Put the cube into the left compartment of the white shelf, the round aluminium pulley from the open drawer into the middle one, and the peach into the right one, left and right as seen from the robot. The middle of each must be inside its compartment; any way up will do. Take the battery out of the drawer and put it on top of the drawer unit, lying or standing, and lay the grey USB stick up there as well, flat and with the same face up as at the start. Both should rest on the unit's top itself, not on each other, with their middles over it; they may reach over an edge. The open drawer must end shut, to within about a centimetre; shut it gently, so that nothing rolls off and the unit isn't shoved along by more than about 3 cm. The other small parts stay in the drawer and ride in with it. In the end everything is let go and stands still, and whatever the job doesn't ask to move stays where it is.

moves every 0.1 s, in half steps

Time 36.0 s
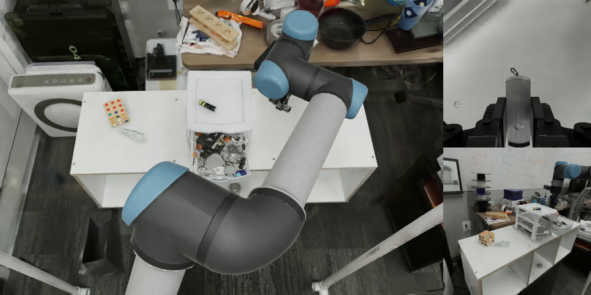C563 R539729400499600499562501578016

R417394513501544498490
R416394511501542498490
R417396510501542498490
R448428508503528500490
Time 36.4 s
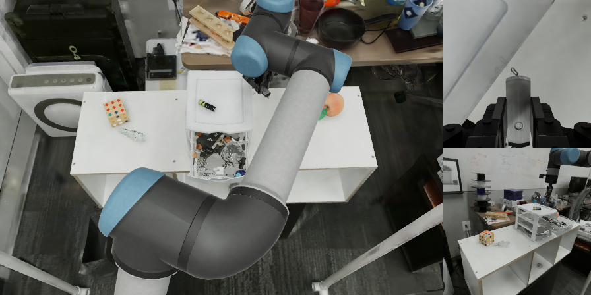C563 R525713402499600499581501559016

R478462504503512500490
R500486500
R500486500
R500488500
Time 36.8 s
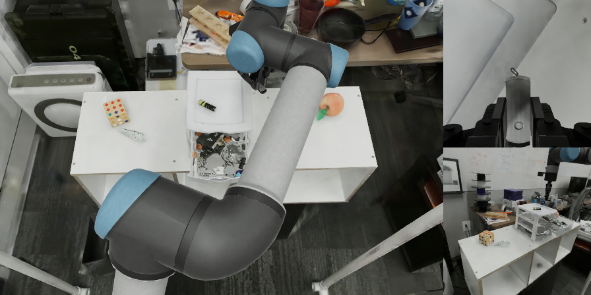C563 R523711403499600499582501557016

R500488500
R500492500
R500494500
R500496500
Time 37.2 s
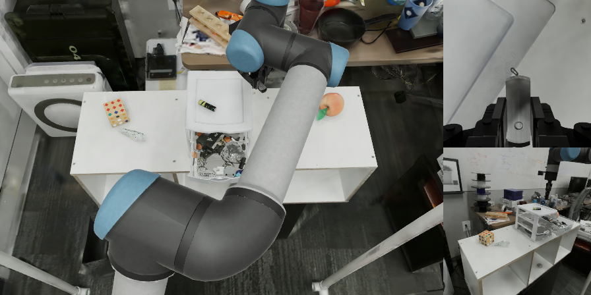C563 R523710403499600500582501557016

hold
R476508503500504500490
R421528508500514500490
R373546511500522500490
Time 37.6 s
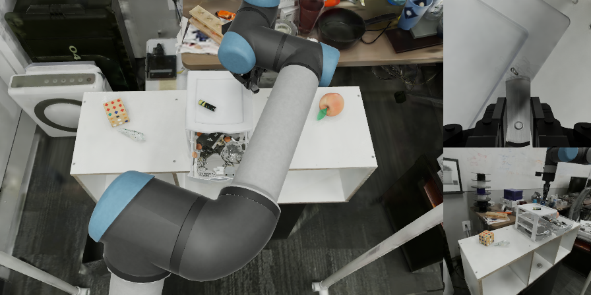C563 R515713403499600500585501553016

R379544508500520500490
R434526503500510500490
R480510501
hold
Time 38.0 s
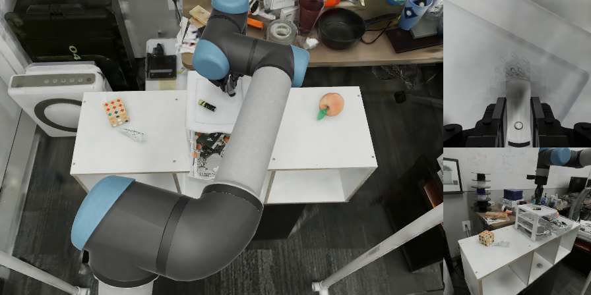C563 R503717404500600500588500547016

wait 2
R500506500
R500506500
R500508500
R500508500
R500510500
